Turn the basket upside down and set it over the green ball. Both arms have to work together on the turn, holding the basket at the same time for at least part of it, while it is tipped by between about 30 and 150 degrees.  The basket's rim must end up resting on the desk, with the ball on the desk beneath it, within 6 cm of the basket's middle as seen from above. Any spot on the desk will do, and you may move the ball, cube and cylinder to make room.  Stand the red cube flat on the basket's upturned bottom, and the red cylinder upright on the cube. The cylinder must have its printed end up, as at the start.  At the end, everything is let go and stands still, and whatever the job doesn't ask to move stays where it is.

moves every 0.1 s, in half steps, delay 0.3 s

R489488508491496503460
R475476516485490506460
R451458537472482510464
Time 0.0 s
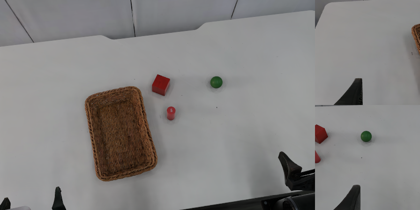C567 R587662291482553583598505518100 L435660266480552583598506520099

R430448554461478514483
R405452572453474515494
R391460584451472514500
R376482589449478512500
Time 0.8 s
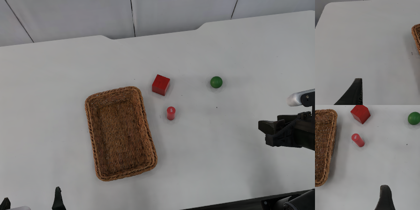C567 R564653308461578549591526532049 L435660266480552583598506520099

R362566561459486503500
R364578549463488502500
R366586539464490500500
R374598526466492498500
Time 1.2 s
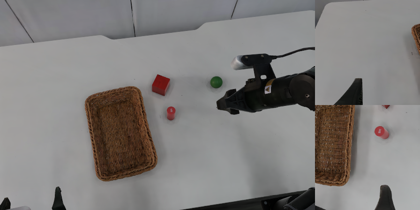C567 R543661322457588522588535531049 L435660266480552583598506520099

R378606517466494498500
R386614504468494497500
R391620496470494495500
R403618488472496496500
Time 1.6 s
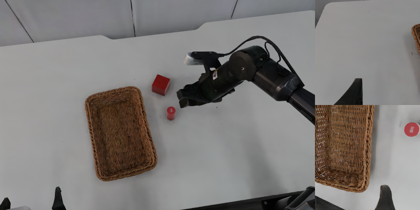C567 R522678328458591500587540529049 L435660266480552583598506520099

R412616482474496496500
R432594481482498497500
R448574481488500498500
R469538491
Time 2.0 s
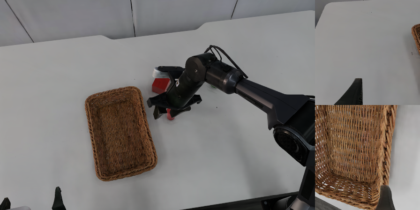C567 R505699327462591482588541525049 L435660266480552583598506520099

R482514499
R489502502
R491498503
R493500503
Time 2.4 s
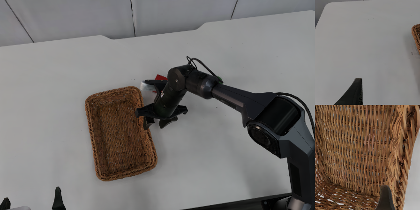C567 R498711323465590475589541523049 L435660266480552583598506520099

R494500501
hold
hold
hold
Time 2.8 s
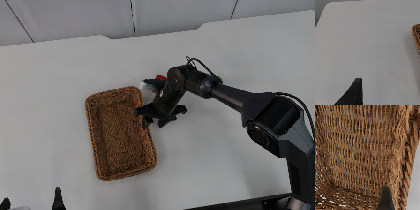C567 R497711324464590476588541522049 L435660266480552583598506520099

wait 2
R489522494
R480546489
R472560483
R475564482
R483554483
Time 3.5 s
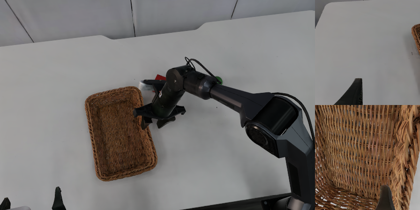C567 R496712324463590476588542522049 L435660266480552583598506520099

R488544486
R495526491500498500460
R501512494500498500460
R505506495500498500466
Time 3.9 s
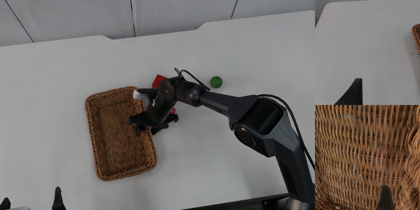C567 R491722321463590476588542521049 L435660266480552583598506520099

R505504495500498500485
R507504497498498498489
R507504497498498498490
R507504497498500498490
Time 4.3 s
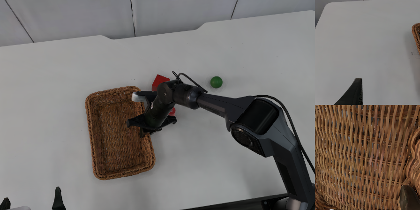C567 R490724321463590476588542522011 L435660266480552583598506520099

R508484499500498500490 L493490519506498499500
R508466501 L485478540512496498500
R515434510505494507490 L478462571523494494500
R517404519510490514490 L476454595532496493500
R528364537524480526490 L490448612538502490500
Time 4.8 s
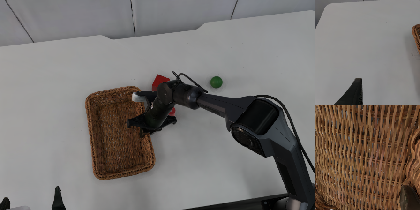C567 R491724320463590476588542522011 L435659267480550584598505520099

R536340550533474534490 L505446620542506489500
R548332552542468539490 L529450618543516485500
R557330548548466542490 L548454613541524482500
R565338539554464541490 L573462599540534478500
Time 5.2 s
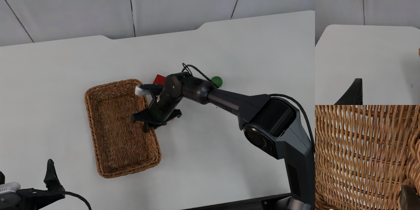C567 R494711323458588479583546530011 L432652282480537591597498522099

R569344536558464540490 L591468588539540472500
R570352530565466537490 L605476566534546467500
R571358524568468533490 L610482548528550464500
R563376514564474529490 L615488529522554463500
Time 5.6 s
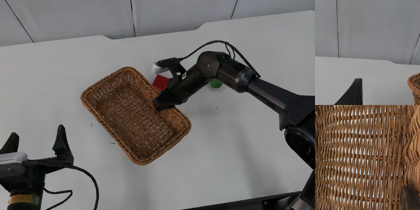C567 R504686331442581491564551557011 L440646300496518598599486507099

R556390507559478524490 L623496514518558464500
R540416502546484518490 L620500495512558463500
R530432503537488512490 L616500484508556461500
R516454503523494508490 L603502474502552462500
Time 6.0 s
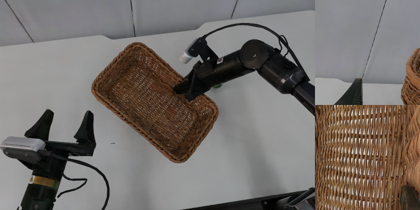C567 R516666335430571506544536582011 L457643308524501597592468478099

R506466503511498506490 L590502470500548465500
R500474502505500507490 L566502470498538473500
R500476502503502507490 L551502474499530480500
R498476500503502507490 L531502483498518488500
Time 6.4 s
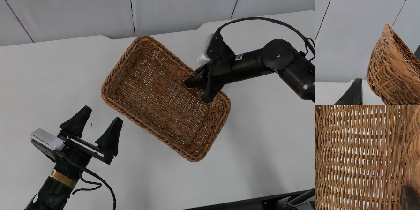C567 R520658336426566513536523590011 L475644306550490586573453451099

R498478500503502505490 L516502488499510494500
R500480500 L509504493499506496500
R500484502 L507504495
R500490502 L505504497
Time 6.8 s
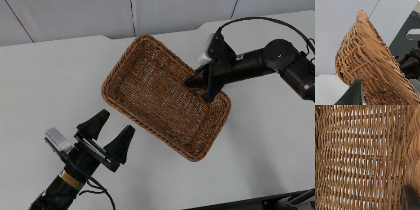C567 R520658336425565513536523590011 L482644304561485578561445442099

R500492502 L505504497
R500496502 L502504498
hold
hold
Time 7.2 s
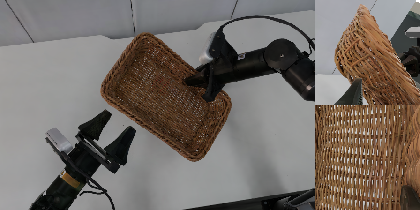C567 R520656336424564514536522591011 L482644303562484577559445441099

hold
hold
hold
R503492494498502500490 L502492498497498493500
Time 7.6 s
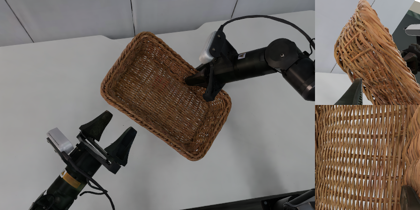C567 R520656336424564515536522591011 L483644303562484577558444441099

R504484488496506501490 L503484496494496487500
R509474479494510501490 L504474490486496475500
R513468472492510499490 L502468488479494466500
R521462461490514498490 L507470481467498454500
R524456453488518498490 L510474473460502449500
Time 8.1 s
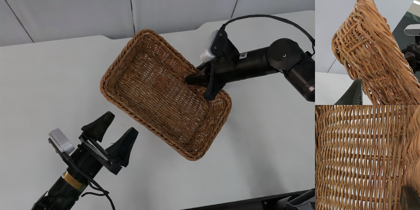C567 R521653335424563516538524589011 L484643302562483577556441442099

R524460455488518498490 L513484472457506451500
R521468461488516498490 L515492470458510457500
R517480472490512496490 L514496476467510468500
R513486480494510497490 L511496480473510477500
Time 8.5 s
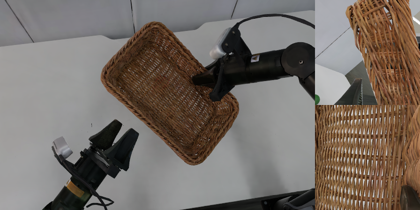C567 R524645330425563521547528584011 L486640297559483579538420454099

R508496487498504498490 L508492489486506488500
R503502494 L505490495493504493500
R501506496 L502488498
R500508498 L500486498
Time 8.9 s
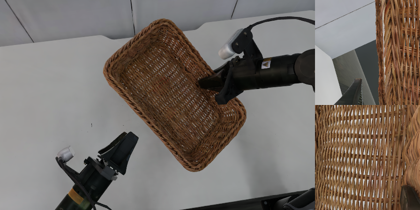C567 R527640326427564524554533578011 L488640294560487579521407469099

R500508498 L500486498
R500508498 L500486498
R500508498 L500490500
R500508498 L500494500
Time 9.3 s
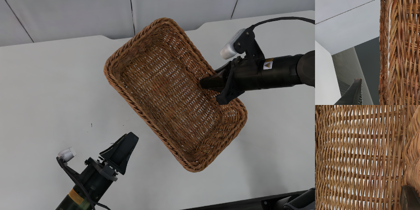C567 R527640326427563524554533578011 L489641293561488579519406471099

R500506498
R500504500
hold
hold
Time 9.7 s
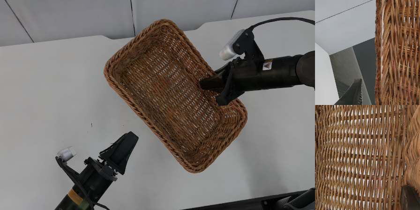C567 R527640325427564524554532578011 L489639293561488578518406471099

hold
L521500507500502502500
L542498515499506504500
L557494538499504504500
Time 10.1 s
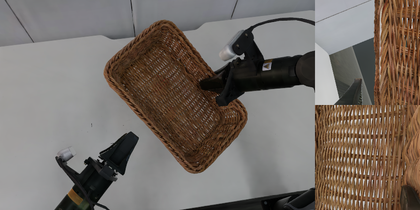C567 R527641325427564524554532578011 L489639293561488578518406471099

L564494555
L558492556
L548492552
L536494540
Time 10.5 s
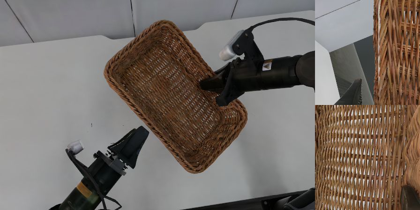C567 R527641325427564524554532578011 L495638297563489577520406471099

L527494533
L515498519502502498460
L507500509502502498460
L503500505502500498460
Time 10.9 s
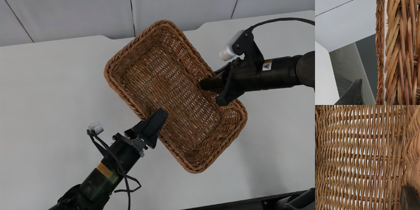C567 R527641325427564524554532578011 L503638305564491577520406472099

L502500502500500500460
L499500504500500500460
L499500504500498500460
R500500500507500505490 L502500502509500506490
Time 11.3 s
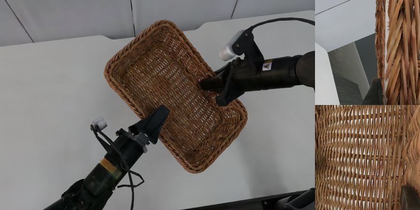C567 R527641325427564524554532578011 L504638307564490576520406471068

R500500500516500513490 L502498502518498513490
R498498502529500523490 L500496500531498523490
R496496501538500530490 L498494498540498531490
R496496499543498533490 L501492496545500534490
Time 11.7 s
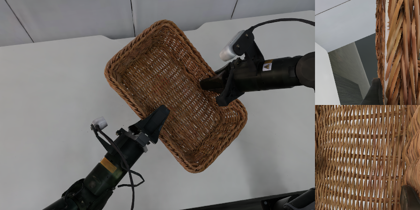C567 R528641326427563525554531578011 L505638307564490576521407470068

R496494499545498536490 L501492496547500536490
R496494497542498531490 L501492494543500533490
R495492495536496528490 L501492494540500529490
R497492495529496521490 L501494494531500521490
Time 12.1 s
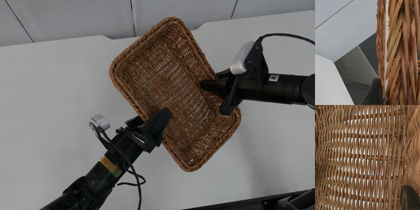C567 R527641326418544537550524583011 L505638307566486574536420453068

R497494495522496516490 L501496494524500516490
R497494493513496508490 L501496494515500510490
R497496491507496505490 L501498494509500506490
R497498491 L501498494506500503490
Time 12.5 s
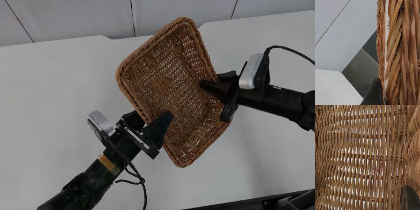C567 R527640327413524543547515587011 L505637307568483571547436439068

R497498491 L501500494
R497498491 L501500494
R497500491 L501500496
R497500491 L501500496
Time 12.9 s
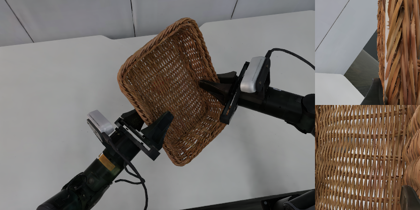C567 R527640327412520544547513587011 L505637307568482571549440437067

R497500493
R497500493
R497500493
R497498495
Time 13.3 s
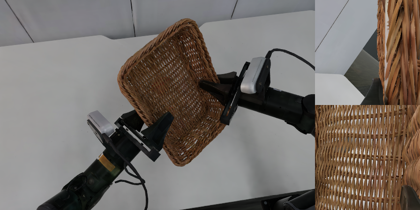C567 R527640326412519544547512588011 L505637307568482571549440437067

R497498495
R499498496
hold
R498498498
R499500496
R499500496
hold
R498500498498498500524
R498500498498498500524 L500496500
R524498492500500498517
R554496493503506494500
R576506472494506489500
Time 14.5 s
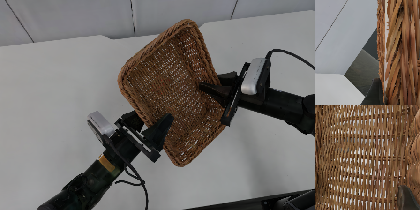C567 R526639325411518541544514589024 L505637306569482570550441436067

R585522453483504481500
R571552449469504469500 L511498510505500507490
R553574448458506459500 L523498522510500516490
R552582464455516454540 L546502540521498532490
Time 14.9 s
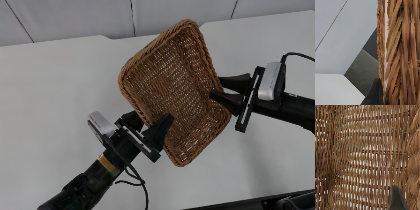C567 R534637320411520540543514589033 L505637306569482570550441436067

R558576481459526451540 L560510554527498543490
R567564497467536452540 L576522569537498557490
R576554508475542451532 L587530577542500564490
R585534526487550455518 L590542584548502569490
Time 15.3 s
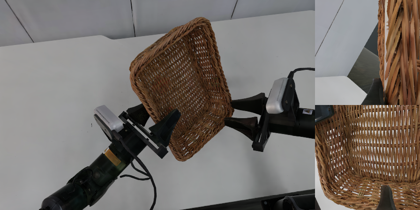C567 R543649309418547533548525584058 L510637310571483569555451432067

R589516541497556459506 L589548585549502571490
R588490557511558467500 L584558585552502569490
R582470568522560475500 L580564584552504569490
R564456567529548484500 L574572583552504567490
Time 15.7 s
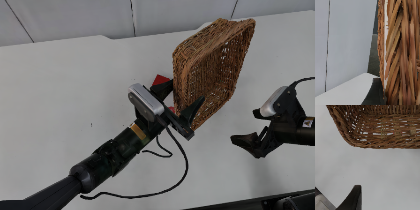C567 R555659306442574534570523568098 L524643322576493565564490424067

R547450562532540493500 L570578582552506567490
R525458547527522496500 L564586581554506568490
R506466535520510501500 L560590579554508566490
R497474528518504503500 L553596575554508566490
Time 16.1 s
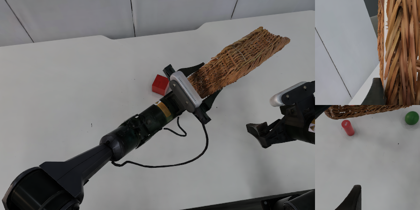C567 R568658311468580550589508545098 L539655336579505561555537425067

R494476525515500505500 L549602573554510564490
R494476525515500505500 L541608570554510564490
R492478525515498505500 L537614569554512564490
R494480521512500504500 L529608559550512557490
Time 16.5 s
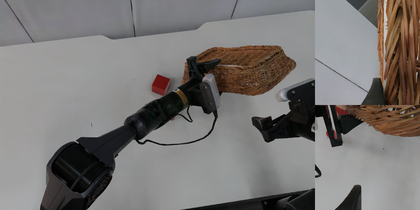C567 R571656313473579555592504539098 L549672348580516559529575440067

R495486515508500501500 L520598552544510552490
R497492508 L510574538532508538490
R497498504 L505554529524504526490
L501524520514502514490
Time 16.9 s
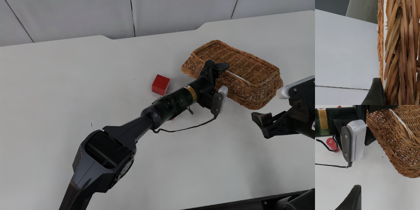C567 R570654316472575560592503539098 L556693358578526557494593465067

L498502514507498505490
L496490512
L496486512
L496486512
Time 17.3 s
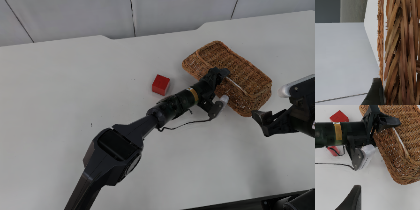C567 R570653316472574561592503539098 L557703360576531557478595478067

L496486512
L496490510
L495492507
L495494503
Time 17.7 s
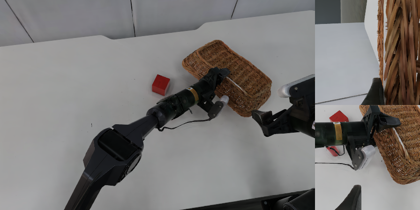C567 R570653316472574561592503539098 L557703361576531557478595479067

L498496502
L500496500
hold
hold
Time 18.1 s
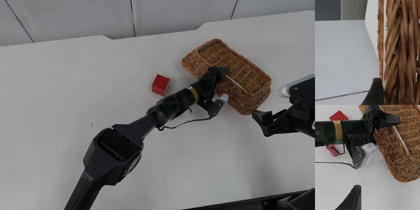C567 R570653316472574561592503539098 L557703362575530558478595478067

hold
hold
hold
hold
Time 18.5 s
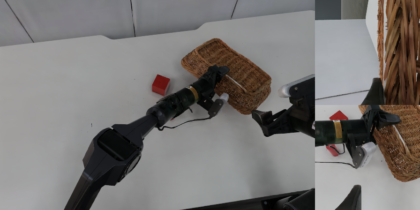C567 R570653316472574561592503539098 L557702362575530559479595478067

L500520498
L503540494500502502490
L503556494
L505566493
L505558493
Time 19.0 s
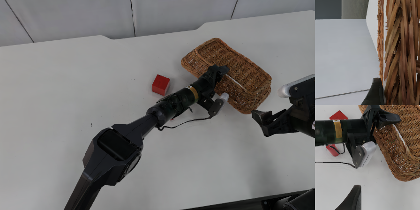C567 R570653316472574561592503539098 L556702362575530559479595478067

L507542495
L509524497
L507522497
L505520495502502500533
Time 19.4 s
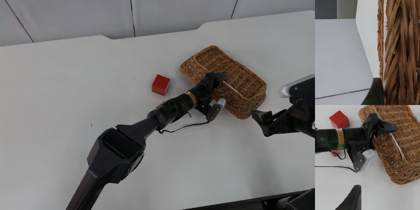C567 R570653316472574561592503539098 L556712361575532558478595476067

L505518495502502502533
L505520495501502504525
L503522492499502504507
L503524492
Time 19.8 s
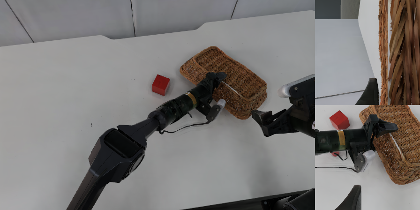C567 R570653316472574561592503539098 L556712362575530559480595477083

L503526492
L503522492
L503522494488502512500
L505520497478502523500
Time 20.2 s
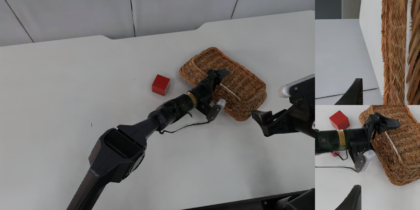C567 R570653316472574561592503539098 L557712362575530559480595478099

L502520500473502528500
L498520502475500530500
L488516496477498527500
L479516491482496523500
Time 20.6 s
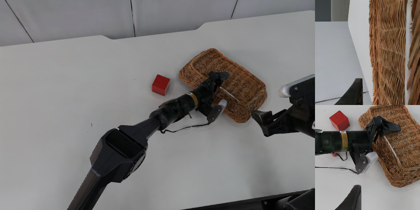C567 R570653316472574561592503539098 L557716361574539555473592471099

L467514480485496520500
L460506473489496516500
L451500468492496513500
L447498465496496510500
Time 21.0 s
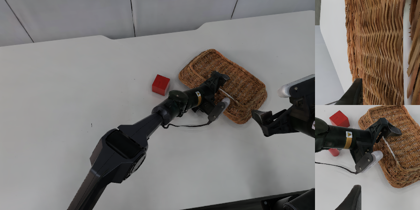C567 R570653316472574561592503539098 L556720359568555548461583460099

L452486472501496504500
L458472483504496501500
R487494518496494497480 L450448484504494499500
R474488534495488493480 L439428478504494499500
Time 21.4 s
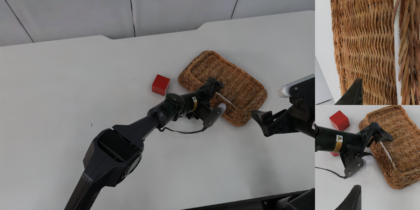C567 R570653316472574561592503539098 L551719352565561544456578456099

R447488562490478488490 L409410485504488501500
R430496580486472484500 L385402497502484500500
R412510593483466481500 L359418522500476502500
R403522598483464481500 L341438541497470504500
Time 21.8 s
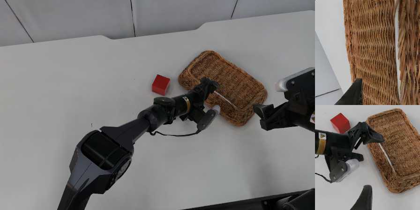C567 R568651321472575560591500542079 L544709348565559547457580458099

R399542595481462481500 L333466554497466506500
R398552591483464483500 L331482558497464506500
R399568583484464485500 L330494561497462506500
R401578575484466485500 L330500560497462506500
